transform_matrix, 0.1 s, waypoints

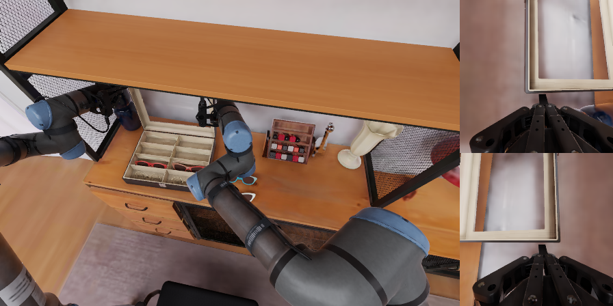R 823 88 265, 85 39 -36, 38 2 92, 0. L 805 458 264, 89 -30 -35, -37 -3 -93, 0. Camera 217 -73 855, 52 10 -85, 19 -98 0
right matrix: -0.364 0.383 0.849 0.823 0.922 0.021 0.386 0.088 0.130 0.924 -0.361 0.265; gripper: 0.000
left matrix: -0.268 -0.373 0.888 0.805 -0.954 -0.025 -0.298 0.458 0.133 -0.928 -0.349 0.264; gripper: 0.000

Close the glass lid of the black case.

right matrix: -0.364 0.380 0.850 0.825 0.922 0.020 0.385 0.087 0.129 0.925 -0.358 0.265
left matrix: -0.269 -0.377 0.886 0.808 -0.954 -0.024 -0.300 0.458 0.135 -0.926 -0.353 0.263
